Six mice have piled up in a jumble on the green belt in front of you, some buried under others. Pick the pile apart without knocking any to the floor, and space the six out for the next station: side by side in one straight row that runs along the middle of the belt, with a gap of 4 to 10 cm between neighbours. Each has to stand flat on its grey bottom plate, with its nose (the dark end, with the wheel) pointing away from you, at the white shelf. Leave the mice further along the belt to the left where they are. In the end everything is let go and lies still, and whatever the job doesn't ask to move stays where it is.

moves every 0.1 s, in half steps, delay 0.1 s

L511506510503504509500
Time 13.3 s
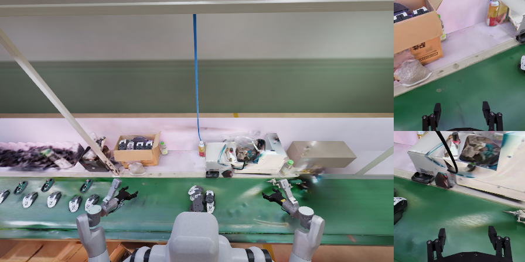C545 R610748357473560575594500534070e605752246 L395748364534557575591502458070e391753252

L523510520503508519500
L555522541508518538500
L579530556514526555500e470466510
L602536562519540563500e464458513
L607544556522548566500
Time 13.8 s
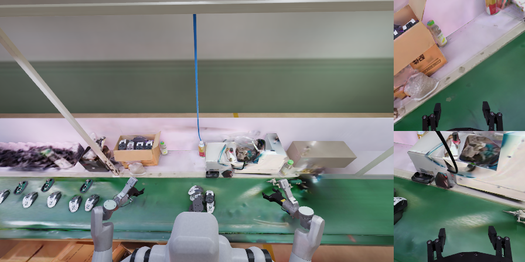C545 R610748357473560575594500534070e605752246 L407753375524559577574540446070e387749255

L607544553527552565500
L606542548527554563500
L599540543530558553500
L589536538534564545500
L578538534534564544500
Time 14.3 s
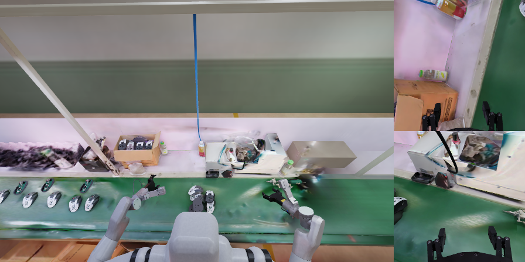C545 R610748357473560575594500534070e605752246 L430761387532551580519579442070e379739263

L576538534536564544500
L572534531535566540500
L571528529533570535500
L566522530534572531500
L568520532532572527500
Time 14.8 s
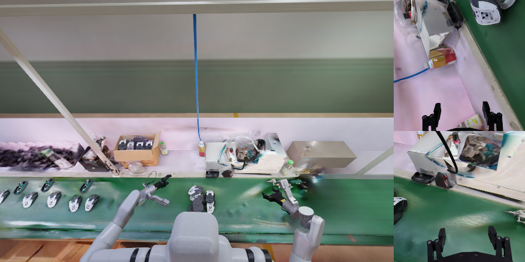C545 R610748357473560575594500534070e605752246 L450771393562544565459589478070e379737278

L568518532528572527500
L570516531526572528500
L571512527522572530500
L573512523518574531500
L572514519517578535500e559400648
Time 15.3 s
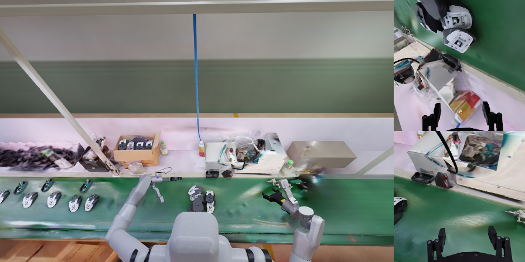C545 R610748357473560575594500534070e605752246 L468779398580555524441572536070e396741308

L571524513516586541500e578372653
L568532508514588555500e615366651
L568538502513586565500e657370637
L568532492511570560500e651400596
L562532479509554550500
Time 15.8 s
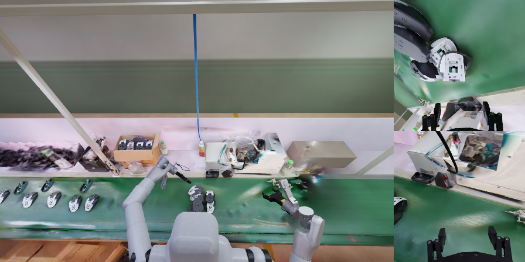C545 R610748357473560575594500534070e605752246 L486788397555582483456546578070e416722335

L539530469504530527500
L525518471502514510500
L502508484e492488501
L501504492e498486502
L493500503
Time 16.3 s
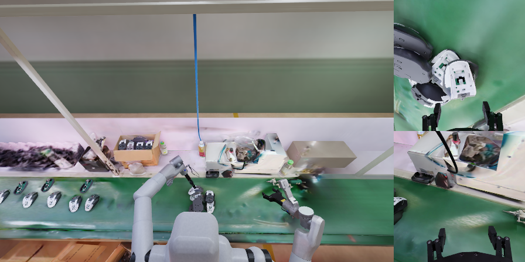C545 R610748357473560575594500534070e605752246 L491792392541588477463539584070e428716340

hold
hold
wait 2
L502504498499496492500
L501512496498490484500
L495528493495482465500
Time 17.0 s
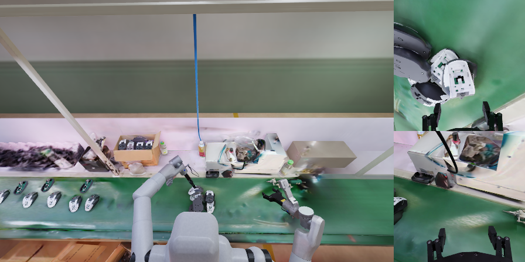C545 R610748357473560575594500534070e605752246 L491793392546586479462541583070e425718339

L494536489492476448500
L502544488490476458500e452560469
L516546486492482473500e481546479
L526534488498494488500
L518530491
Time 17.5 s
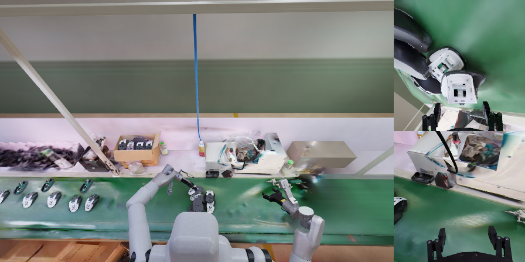C545 R610748357473560575594500534070e605752246 L494801390573567484465556575070e417728334

L517514494
L513510496
L507506497
L504504499
L502502500500500498460
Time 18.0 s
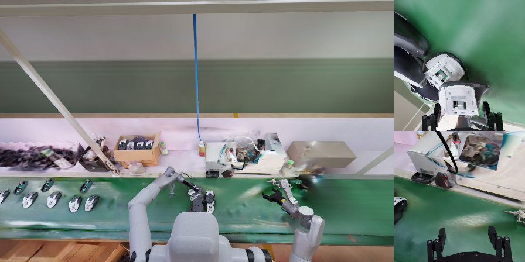C545 R610748357473560575594500534070e605752246 L497803389573567484465556575070e418731333

L502502500500500498460
L500502498498500500461
L500502498498500500461
L500502498500500500461
hold
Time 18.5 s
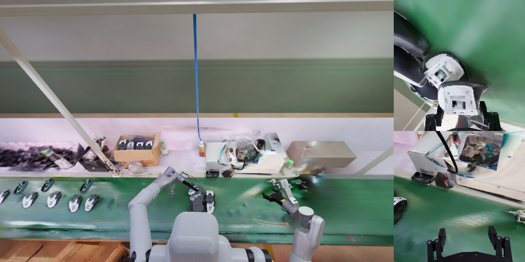C545 R610748357473560575594500534070e605752246 L497803389573566484466556575060e418731333

hold
hold
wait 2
R489506504500490498500 L500488498
R477510507503480494500 L500474498
R447526516504458488500 L482446497502494502490
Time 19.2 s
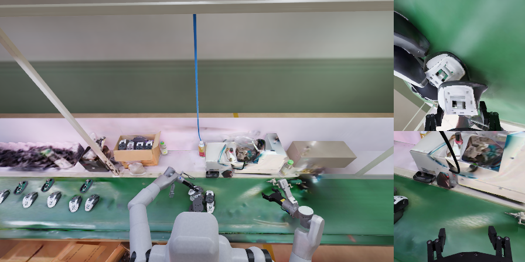C545 R608749358469559574592497540070e608749247 L497802388573566484466556575060e413730331

R423538525507438483500e550446503 L464424499505488505490
R406546532507424479500e569424525 L421430490513472510490
R404558530504420474500 L392446480518456517490
R398554535506418475500 L370468466517448519490
R399544541510418475500e568388615 L372478463519448519490
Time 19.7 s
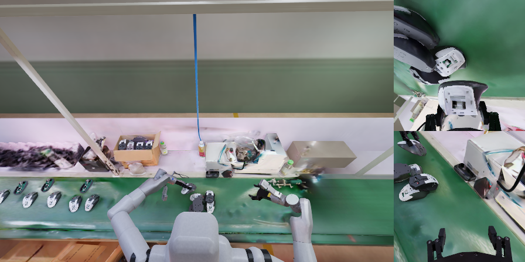C545 R584761365438563547545480587070e618738257 L477788386565575513438543566060e392724315

R400538544510416473500e535432643 L368492462519448521490
R404540544513414470500e489492666 L370498462519448521490
R386536556517404470500e467490691 L368508462517448521490
R365538565519392470500e453450719 L368514462517448521490
R361544566519380465500e432406740 L370522462517446523490
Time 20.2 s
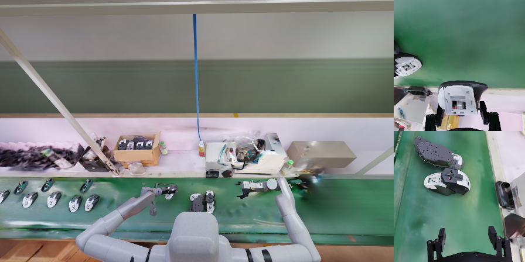C545 R563772371430570513490472596070e620728285 L443788380534578552407519533060e374717287

R360550568522370459500e395372757 L373530459517444523490
R366552569525362453500e351352763 L385544460515448520490
R378552573530358448500e300342753 L394556464515452518490
R402550572532368446500e271356716 L433560474508468511490
R420544573532380448500e252384671 L465560479501484506490
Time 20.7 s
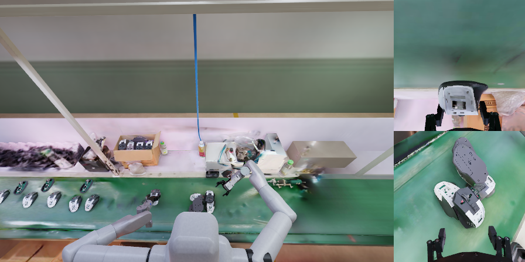C545 R535786376447580472425470559070e601717320 L416798372494571570400501491060e371711277

R448528561526418461500e304424604 L487544494
R464516539518458476500e380464547 L494534497
R484510514507486491500 L500522502
R498504502 L500516502
R501498504 L500508502
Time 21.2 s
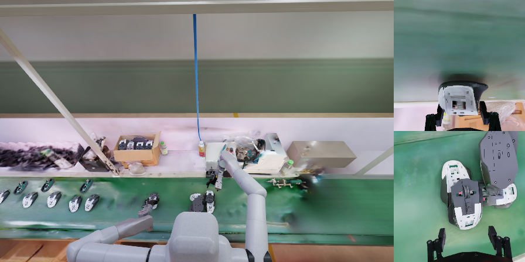C545 R527791383474590467405481523070e573706337 L414806371492571570401500489060e372714279

Re487482504
Re485478504 L500502502500500500514
R506498503 L500502502500500500510
R502496502 L500500502500500500509
hold
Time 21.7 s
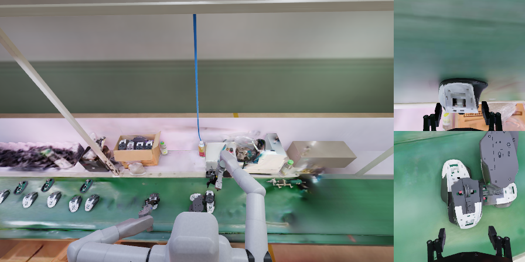C545 R527791383474591467405480523070e572703338 L414806371492571570401500489069e372714279

hold
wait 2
R494502489499498496500 L500488488
R489506478500498490500 L501476478
R475512452499492482500 L488450458
R464516432500486476500 L476428446
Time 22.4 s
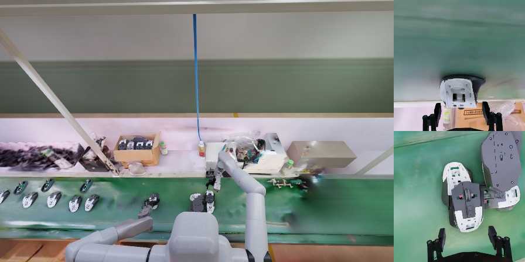C545 R526792380479592466403486522070e571702338 L414803368492571570401500489069e372711276

R470528443499488482500 L446420455
R481536463499492492500e479498503 L425422473
R495536479e490506502 L431442486
R496530483 L455460491
R498520490 L481482495e508472487
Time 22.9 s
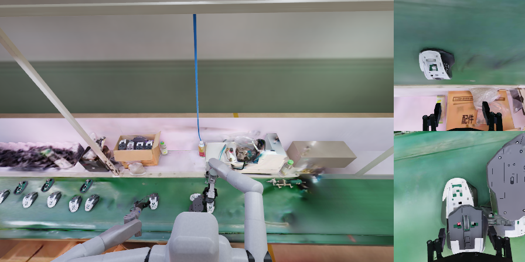C545 R521799370491593466401496516070e568699338 L401787360492571570401500489069e373693261

R497516491 L492492499e504484499
R499510494
R499506496
R498504498500500500460
R499504496500500500460
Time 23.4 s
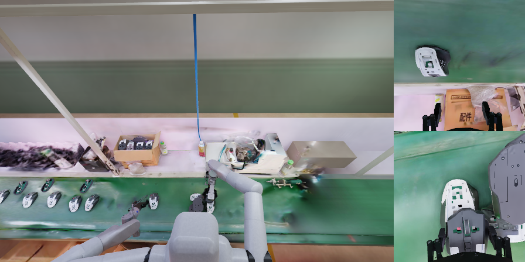C545 R521801370491593466401496516063e568700338 L400786360492571570401500489069e373690260

R499504496498500500460
R499504496498500500460
R499504496498500500460
R501504496
R501504496
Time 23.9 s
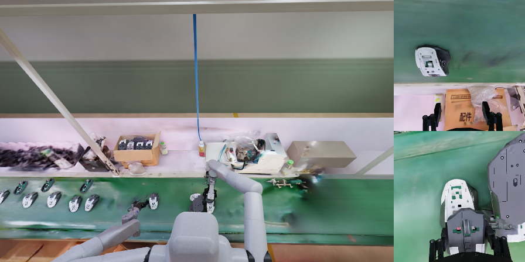C545 R521801370491593465401496516063e569699338 L400786360492571570401500489069e373691260

R501504496
R501504496
R501504496
R501490496 L514500502497498495500
R501476496 L526500502491496491500
R516448500501514496490 L563496510479492479500
R533424507503528494490 L591494516470486469500
R559434513501554490490 L621482528466492469500
R573454513502574486490 L629482529462498470500
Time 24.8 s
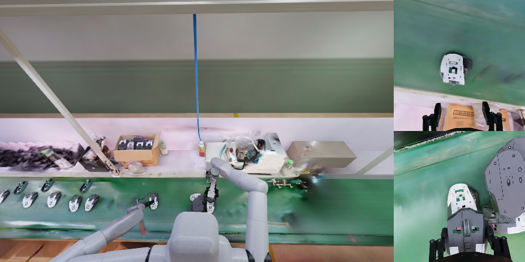C545 R526791369488593466407501537063e576693335 L416787359500587549404514476069e373701269

R580474508500580484490 L636478535462508472500
R574478507500580486490 L635480532461512476500
R576486507500582486490e581492456 L635480532464518482500
R578490508500582486490e582502452 L637480531466524485500
R572494503500580488490 L637482529469528493500e578490653
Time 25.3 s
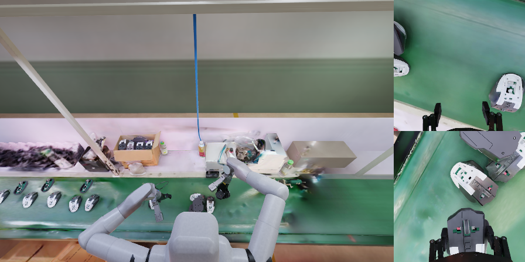C545 R546788371481596478457512589063e594686326 L449784363521597513405523479069e381717300

R574498503500580486490 L633484528471530502500e592432655
R576500505500580486490 L625482531478534513500e615408651
R578502506500582486490e562526451 L623484533483534518500
R578506506498582486490e558538452 L623490527489534523500
R572512503498582488490 L626496525492536525500e683418588
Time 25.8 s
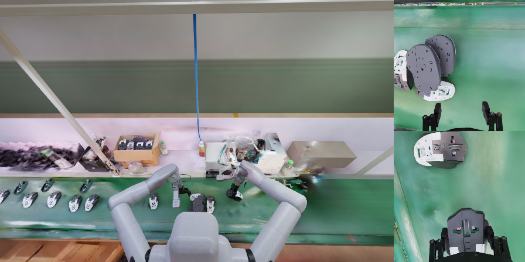C545 R565788372484598491530514594063e608689316 L481782367513598485401513502069e408708331

R571518501498580488490 L608504522498532524500
R569520500500580486490 L590510522505524521500
R567526498498580486490 L557518509502514512500
R563530495496580487490 L530520502501508506500e558480503
R561538495498576488490 L508514503e531472499
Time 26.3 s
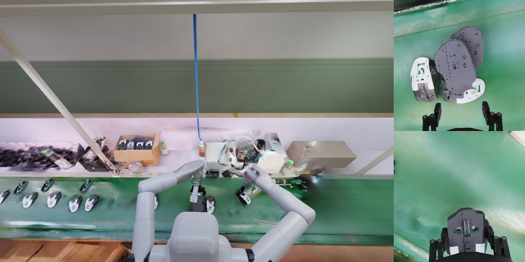C545 R580793373492600499582508556063e616698308 L501784369497599483402501519069e437699341

R567540500498580484490 L497504506
R559550499496568485490e493496509 L497498506
R554560494496554487490e487496518
R535546499498526490490 Le519464495
R509526505501506496490 Le523456493
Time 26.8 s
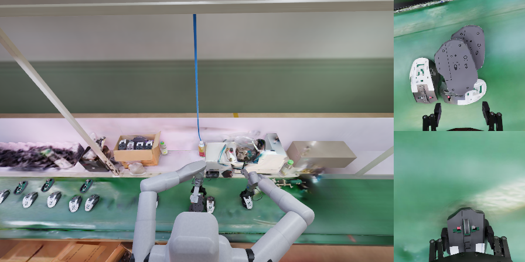C545 R591804372500600499599500512063e616700309 L501786369497599483402500520069e440695341

R499518504 L493496509
R500516500 L495498505
R500508500
Le513478494
R500500502500500500514e495486507 Le515476494
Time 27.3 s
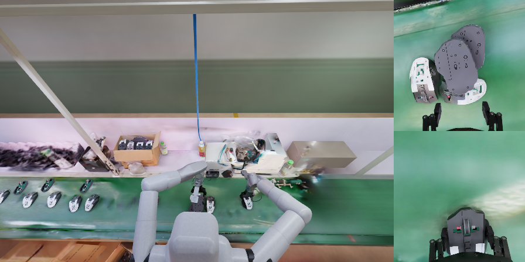C545 R592808373501600499599499510063e615701311 L501786369497599483402500520069e443690340

R500500502500500500508e493484509 L495498505
R501496506502500500507
R501494506
R501496504
R499496504
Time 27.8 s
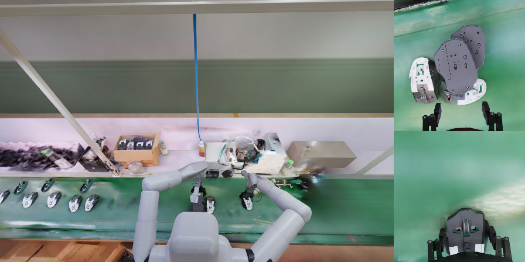C545 R592808372501600499599499510069e614699311 L501786370496599484402499520069e445688340

R499496504
R499496504
R499496504
R499496504
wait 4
R500484500 L500516498
R500468500 L499534496498500500500
R502436502 L496560489494498499500
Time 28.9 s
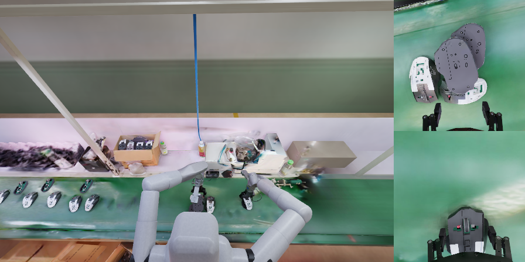C545 R591805372501600499599499510069e615697310 L501788370496599484402500520069e445690340

R501412504 L496576487494498499500
R501422506 L496566487
R501446506 L498548488e493542507
R502476500 L499528494e491530505
R502492502e493482503 L501520492
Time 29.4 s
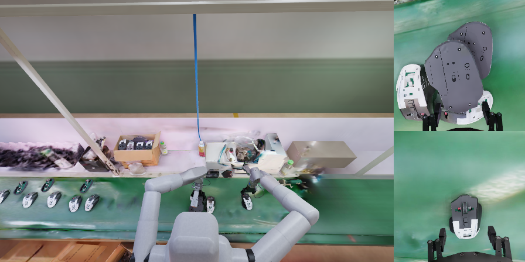C545 R591791373500600500599500510069e616692307 L500801368496598481402500520069e446698342

Re493486505 L500510498
R502496502 L500504500
L500502500500500500460
L500504500500500500460
L500504498500500500460
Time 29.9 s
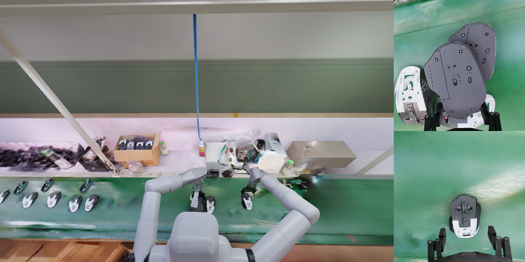C545 R591790373500600500600500510069e616690307 L500802367497598481402501520063e445700342

L500504498500500500460
L500504498500500500460
L500504498
L500502498
L498502498
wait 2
R491498505501500508500 L498488500
R482496511504500517500 L498474500
R462490523508502538500 L505442505503500482490
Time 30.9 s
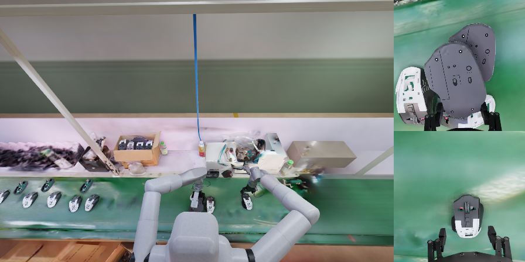C545 R589790374495600501599505511069e617691306 L500800367497598481402500520063e440699341

R444484526512504554500 L511418506507502465490
R431478518516506567500 L516418513513502441490
R420476510517506573500 L524432514518504424490e335534465
R418476492517506577500e524534459 L527446512514502419490e341578454
R420478482515506577500 L533454507512502417490
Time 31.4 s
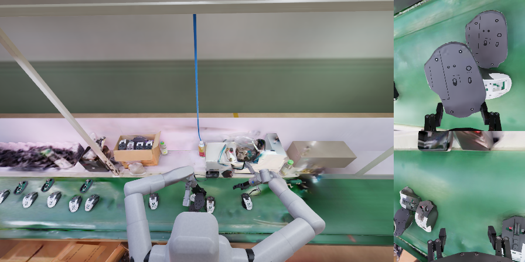C545 R568781379439577516579560515069e622699299 L507783371547588492416547527063e417700336

R422480464515504577500 L537460510512502417490
R424484456515504575500 L536466514512502419490
R425488444515504575500 L536470516512502421490
R425492436513502577500 L534472517512502421490e498604473
R431502431509500564500e490570502 L528476516510502431490e517596482
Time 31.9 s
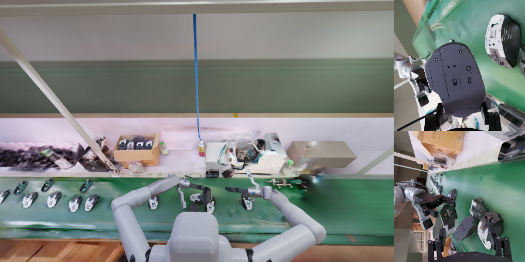C545 R547772370405515526522593528069e623709294 L518771375594534498470586541063e402721327

R439510434507500550500e488570498 L526480514507500438490
R457508449504502529500 L519486511506500458490
R469510461498500512500 L511496506504500476490
R488502484 L505496505502500488490
R499500496
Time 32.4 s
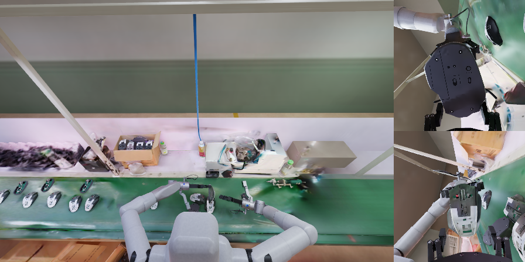C545 R537773360404492526500595531069e622718295 L522768377600501497501589545063e407735325

hold
hold
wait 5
R489498508500500498500
R475494517501500496500
R455488519503500496500
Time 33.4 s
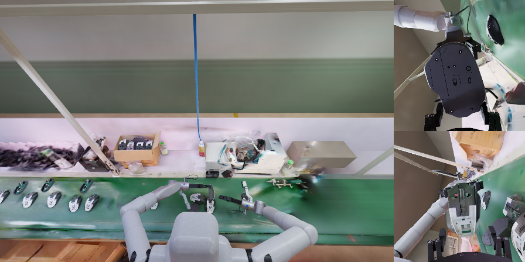C545 R536773361404493527502595531069e622719295 L522768377600500497501589545063e407735326

R440486519
R447490514
R462492510
R477496507
R481494503e498508500
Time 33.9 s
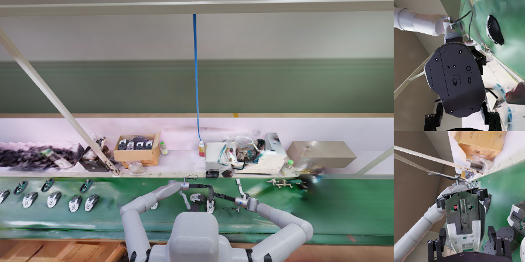C545 R526772365404494527503595531069e620720298 L522768377600500497501589545063e407735326

R490496502e501508496
R494500499
R498502498500498498460
R498500500500498498460
R498500502500500498461
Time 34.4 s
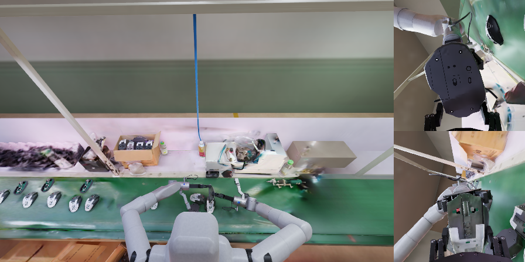C545 R524771365404494527503595532060e619721298 L522768377600500498501589545063e407735326

R498500500500500500461
R498500500500500500461
hold
L500498500500500500514
L500498500500500500508
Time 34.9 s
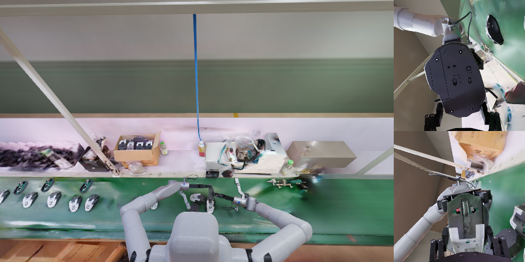C545 R524771365404494527503595532060e620721298 L522768377600500498501589545063e407735325

R510502498 L484498500500500500507
R521502493 L467500501
R533508521500500490490 L437510503512508514500
R537512550497502479490 L417518500524518526500
R547514564497506453490 L426522507540528540500
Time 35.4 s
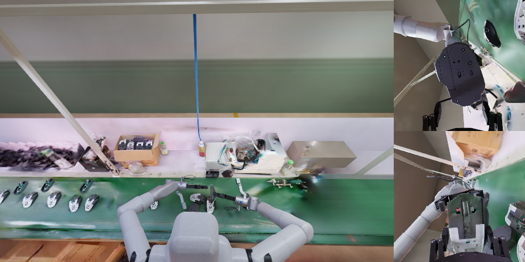C545 R528773367404499527508595530060e620719297 L514768375600505492499587550069e405732325

R554516561494508432490 L446528506551538550500
R562512548495508424490 L465526505555542553500
R561514537495508422490e516462476 L471530504555542553500
R560524521495506422490e508478485 L478536499554542555500
R554530506493506426490 L484538498555544553500
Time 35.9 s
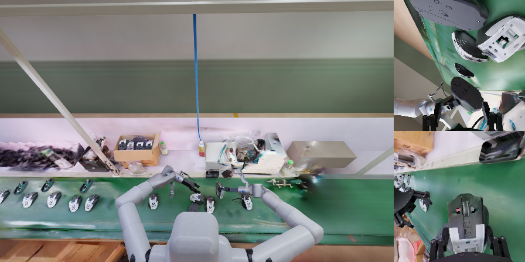C545 R543783378425559530566572520060e623709295 L502778375579555474491553585069e407716332

R546542489491506424490 L489540494555546553500e537446522
R535544481493504424490 L490542497555544553500e541450520
R521550465493502428490 L499538494547540548500
R512552457492502434490 L501536494542536543500
R498546457494500459490e474530541 L503532496530524529500
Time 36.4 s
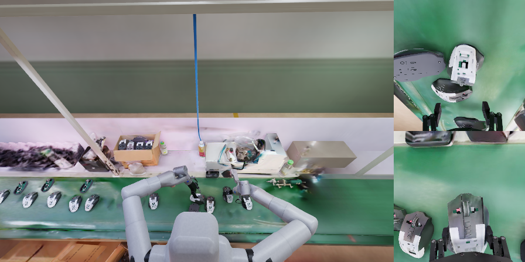C545 R557796373483595528598515509060e621707301 L499789374536592487513509599069e416703337

R492542460497498479490e485536516 L505530497516514517500
R496540471497500493490 L498520500507506509500e523480506
R494534485 L498508502e516476502
R498522498 L495500507
R500518498 L497500506
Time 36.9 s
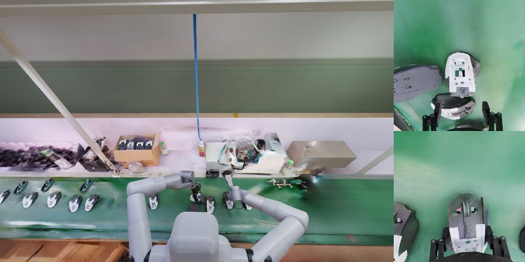C545 R556805367497597526600500510060e617712306 L500794373525597494522501598069e423698339

R500510500 L497500506
R500506500 L497500506
R500502500500500500514 L497500506
R500502500500500500510 L497500506e504484499
R500502500500500500509e501512496 L497500506e504484499
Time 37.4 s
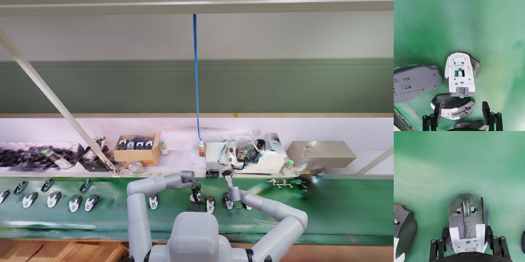C545 R556806367497597526600500509066e617713306 L501794373525597493522501598069e423698339

R500502500e501512496 L495500505
R503504496 L497500504
R504504499
hold
hold
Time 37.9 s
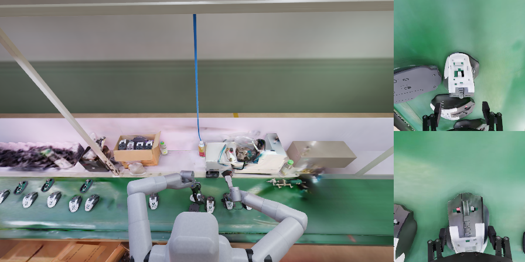C545 R556807367497597526600500509069e617714306 L500794373525597494522500598069e424697339

hold
R503484496 L493514503
R501468492 L488528502500502500500
R502434488 L490550500
R503412482 L498564498500502502500
R501422490 L505554495
R503446496 L507540493
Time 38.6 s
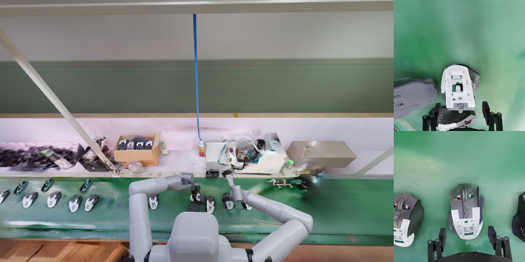C545 R556795363497597524600500509069e620710302 L499803374524597494523500597069e425701340

R502474498 L504524499e516504504
R502488502 L503518496e514498504
R500496502 L500508500
hold
L502502502500500500460
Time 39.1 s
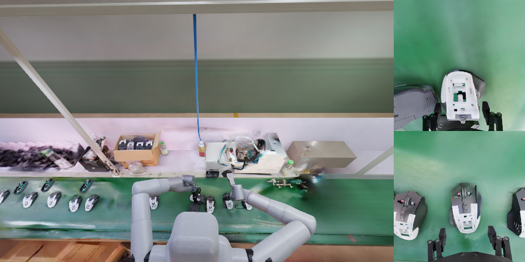C545 R557790362497597525600500509069e621708301 L500808373524597494523500597069e428702340

L500502502500500500460
L500502498498500500462
L501502496498500500462
L500502498500500500462
hold
